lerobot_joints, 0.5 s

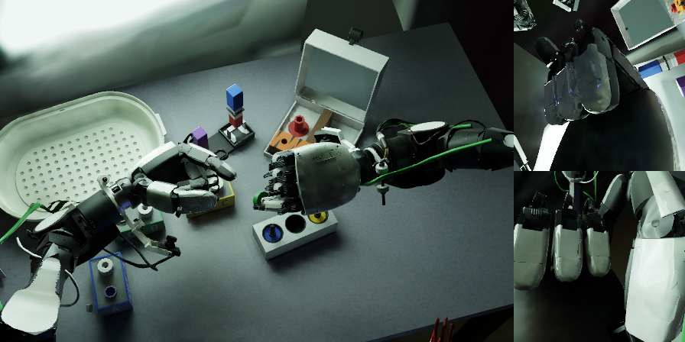R joints -31 -60 61 -56 60 -52, 372 -6 168, -17 57 -80, 5 -81 -58, 6, tips 42 89 65, 44 57 69, 24 75 5, 38 73 -10, 51 70 -25. L joints 47 -83 110 46 -70 -84, 410 64 197, -41 -59 69, 65 -73 -23, 38, tips 34 -100 76, 37 -37 79, 22 -73 12, 37 -72 -1, 51 -71 -14. Camera -18 164 1008, 46 -17 -87, -35 -94 0
{"right_j1.pos": -30.8, "right_j2.pos": -60.2, "right_j3.pos": 61.2, "right_j4.pos": -55.8, "right_j5.pos": 60.3, "right_j6.pos": -52.2, "right_grip.pos": 6, "right_thumb_x.pos": 42.3, "right_thumb_y.pos": 88.6, "right_thumb_z.pos": 64.9, "right_index_x.pos": 44.5, "right_index_y.pos": 56.9, "right_index_z.pos": 69.3, "right_middle_x.pos": 24.1, "right_middle_y.pos": 75.0, "right_middle_z.pos": 4.9, "right_ring_x.pos": 38.1, "right_ring_y.pos": 72.7, "right_ring_z.pos": -9.8, "right_little_x.pos": 50.8, "right_little_y.pos": 69.5, "right_little_z.pos": -25.4, "left_j1.pos": 46.9, "left_j2.pos": -83.4, "left_j3.pos": 110.3, "left_j4.pos": 45.7, "left_j5.pos": -70.0, "left_j6.pos": -84.3, "left_grip.pos": 39, "left_thumb_x.pos": 34.4, "left_thumb_y.pos": -100.2, "left_thumb_z.pos": 75.7, "left_index_x.pos": 36.6, "left_index_y.pos": -37.4, "left_index_z.pos": 78.5, "left_middle_x.pos": 22.0, "left_middle_y.pos": -72.8, "left_middle_z.pos": 12.2, "left_ring_x.pos": 37.0, "left_ring_y.pos": -72.0, "left_ring_z.pos": -0.6, "left_little_x.pos": 51.4, "left_little_y.pos": -70.6, "left_little_z.pos": -13.8}

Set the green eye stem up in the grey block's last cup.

{"right_j1.pos": -25.4, "right_j2.pos": -60.4, "right_j3.pos": 62.9, "right_j4.pos": -67.2, "right_j5.pos": 47.1, "right_j6.pos": -24.9, "right_grip.pos": 0, "right_thumb_x.pos": 42.3, "right_thumb_y.pos": 88.7, "right_thumb_z.pos": 64.9, "right_index_x.pos": 44.5, "right_index_y.pos": 56.9, "right_index_z.pos": 69.3, "right_middle_x.pos": 24.1, "right_middle_y.pos": 75.0, "right_middle_z.pos": 4.9, "right_ring_x.pos": 38.1, "right_ring_y.pos": 72.7, "right_ring_z.pos": -9.8, "right_little_x.pos": 50.8, "right_little_y.pos": 69.5, "right_little_z.pos": -25.4, "left_j1.pos": 46.9, "left_j2.pos": -83.4, "left_j3.pos": 110.3, "left_j4.pos": 45.7, "left_j5.pos": -70.1, "left_j6.pos": -84.3, "left_grip.pos": 45, "left_thumb_x.pos": 34.5, "left_thumb_y.pos": -99.7, "left_thumb_z.pos": 75.6, "left_index_x.pos": 36.6, "left_index_y.pos": -38.0, "left_index_z.pos": 78.4, "left_middle_x.pos": 21.9, "left_middle_y.pos": -72.8, "left_middle_z.pos": 12.2, "left_ring_x.pos": 37.0, "left_ring_y.pos": -72.0, "left_ring_z.pos": -0.6, "left_little_x.pos": 51.4, "left_little_y.pos": -70.6, "left_little_z.pos": -13.8}
